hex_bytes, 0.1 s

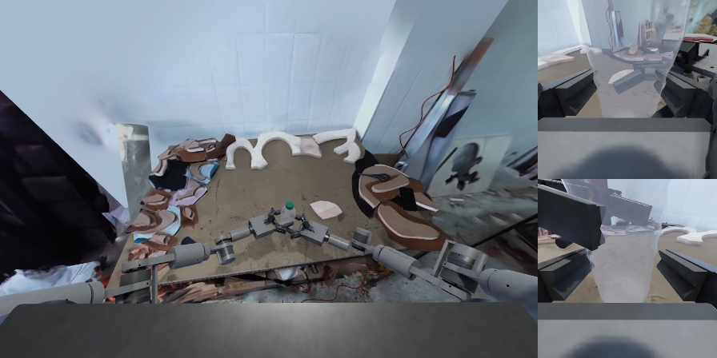R 100 828 475, -83 21 52, 54 0 84, 74. L 102 787 477, 86 21 46, 47 0 -88, 69. Base. Camera 969, 0 73 69, 100 0 0

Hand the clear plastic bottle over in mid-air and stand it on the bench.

8027FD8128067FD7F90007ED7ED7FF80080080023E800800800
